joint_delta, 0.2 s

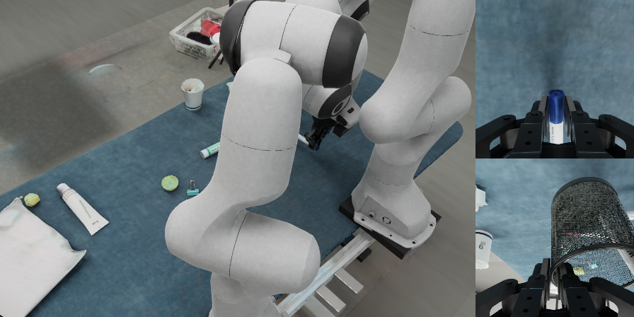R joints -18 7 -12 -139 54 116 -15, 434 -329 163, 18 71 -68, -98 17 -8, 7. L joints -60 24 -5 -126 20 152 49, 239 -260 66, 14 0 -99, -6 100 -1, 15. Camera -274 504 963, 51 -45 -74, -66 -75 0

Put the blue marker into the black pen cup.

R500500500500500500500493 L568440442502381439598485
